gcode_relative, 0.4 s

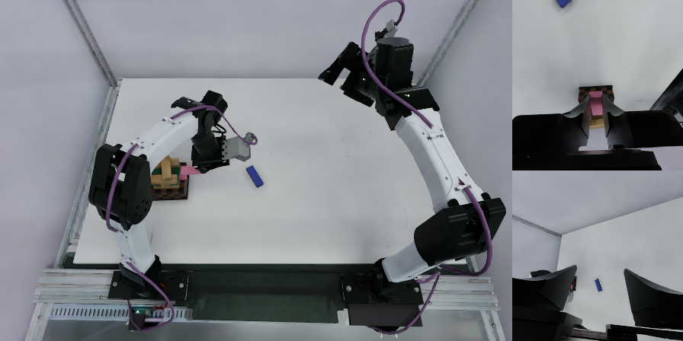R 444 -175 327, 84 29 -46, 0 -85 -53, 92. L 318 174 106, -1 -16 -99, -100 -5 2, 23. Camera -157 15 945, 49 1 -87, 2 -100 -1

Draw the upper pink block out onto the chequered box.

T2 G91 G1 X0.3 Y-16.3 Z-52.4 A3.4 B-0.4 C-0.9 S12.7
